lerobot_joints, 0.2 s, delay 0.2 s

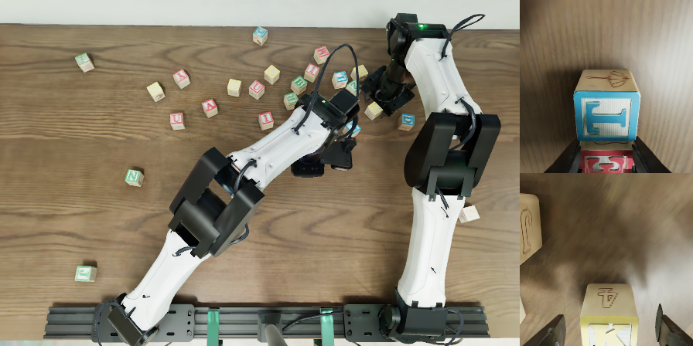R joints -3 147 132 -74 0 51, 497 -274 33, 0 -1 -100, -80 -60 1, 53. L joints -45 139 116 -66 1 46, 339 -82 31, 1 -2 -100, -100 1 -1, 29. Camera 62 34 787, 32 -2 -95, 0 -100 2
{"right_j1.pos": -2.8, "right_j2.pos": 147.4, "right_j3.pos": 131.9, "right_j4.pos": -74.4, "right_j5.pos": -0.2, "right_j6.pos": 50.8, "right_grip.pos": 53, "left_j1.pos": -44.6, "left_j2.pos": 139.0, "left_j3.pos": 116.2, "left_j4.pos": -65.9, "left_j5.pos": 0.7, "left_j6.pos": 46.1, "left_grip.pos": 29}

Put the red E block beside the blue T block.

{"right_j1.pos": -2.8, "right_j2.pos": 147.5, "right_j3.pos": 132.4, "right_j4.pos": -74.7, "right_j5.pos": -0.2, "right_j6.pos": 50.8, "right_grip.pos": 21, "left_j1.pos": -44.6, "left_j2.pos": 139.0, "left_j3.pos": 116.2, "left_j4.pos": -66.0, "left_j5.pos": 0.7, "left_j6.pos": 46.1, "left_grip.pos": 46}
